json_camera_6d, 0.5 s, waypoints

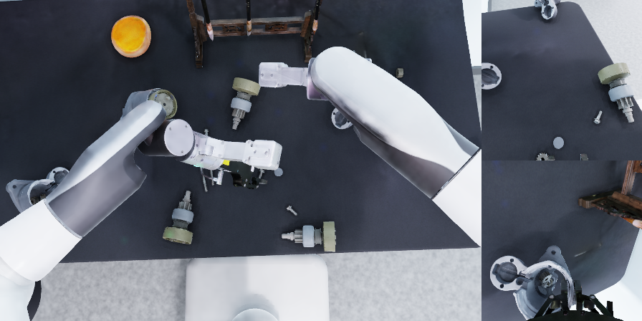R 212 -172 772, 29 -24 93, 2 -97 -26, 9. L 43 21 805, 66 23 71, -17 97 -16, 35. Camera 868, -4 -16 -99
{"right": {"position": [0.212, -0.172, 0.772], "rotation": [-0.957, -0.093, 0.274, 0.019, -0.966, -0.260], "gripper": 0.009}, "left": {"position": [0.043, 0.021, 0.805], "rotation": [0.729, 0.016, -0.684, -0.168, 0.973, -0.157], "gripper": 0.035}}

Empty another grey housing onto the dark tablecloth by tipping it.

{"right": {"position": [0.219, -0.175, 0.775], "rotation": [-0.945, -0.101, 0.311, 0.021, -0.968, -0.250], "gripper": 0.000}, "left": {"position": [0.043, 0.022, 0.805], "rotation": [0.729, 0.015, -0.684, -0.167, 0.973, -0.157], "gripper": 0.035}}
